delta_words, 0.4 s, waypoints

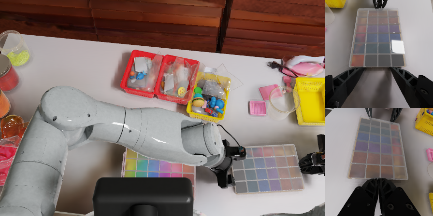R 406 1046 360, -50 86 11, -6 -16 99, 0. L 197 1042 354, 46 89 3, 6 1 -100, 64. Camera 1059, 0 88 47, 100 0 0

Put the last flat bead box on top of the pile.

R left 9 up 7 near 1 tipleft 2 L right 8 up 9 near 3 tipnear 1 tipright 2 close 1
